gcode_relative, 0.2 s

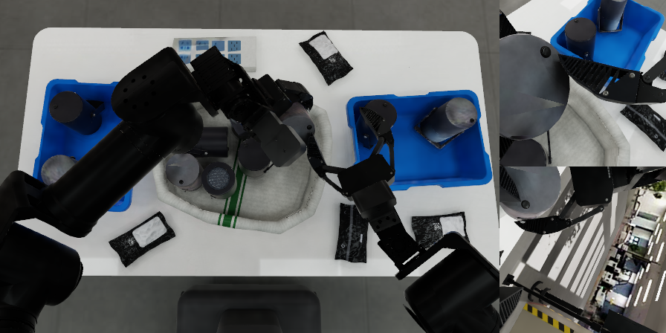R 488 -143 290, 91 35 -20, 40 -85 35, 86. L 506 -76 222, 7 -50 -87, -56 70 -44, 76. Camera 300 8 874, 17 -1 -99, 1 -100 1

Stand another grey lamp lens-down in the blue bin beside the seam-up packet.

T1 G91 G1 X0.9 Y2.0 Z2.3 A1.4 B-1.7 C5.1 S94.4
T2 G91 G1 X3.9 Y-2.6 Z6.6 A0.2 B0.8 C3.6 S35.5
